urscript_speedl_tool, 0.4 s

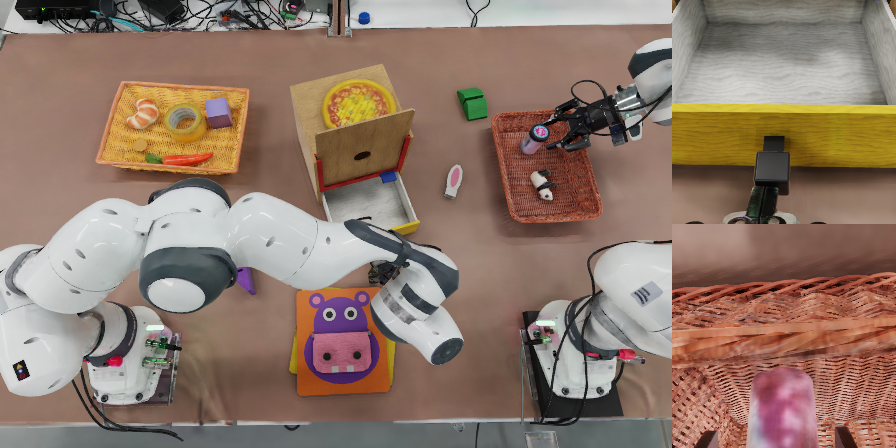R 582 965 628, -70 72 0, 0 1 -100, 68. L 114 989 286, -24 65 72, 95 1 31, 0. Camera 1034, -1 94 35, 100 1 0

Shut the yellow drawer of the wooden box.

speedl(in_tool([-0.002, -0.002, -0.124, 0.00, 0.00, -0.01]), a=5) # right
rq_move(47) # right
speedl(in_tool([0.058, 0.001, 0.070, 0.00, 0.00, 0.00]), a=5) # left
rq_move(255) # left
